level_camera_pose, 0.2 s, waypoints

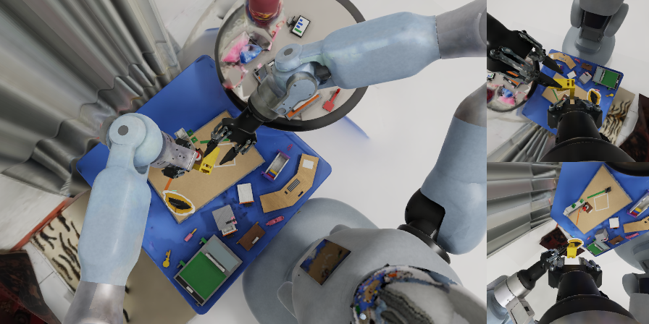R -67 908 151, -59 64 -48, 80 53 -28, 45. L -128 968 142, 22 98 -2, -36 6 -93, 13. Camera 1304, 0 99 15, 100 0 0
R483727288441564452580553472045 L468742285522598498464506407013

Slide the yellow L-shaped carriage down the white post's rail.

R482729286441564452580553472046 L468742285522598498463506407000
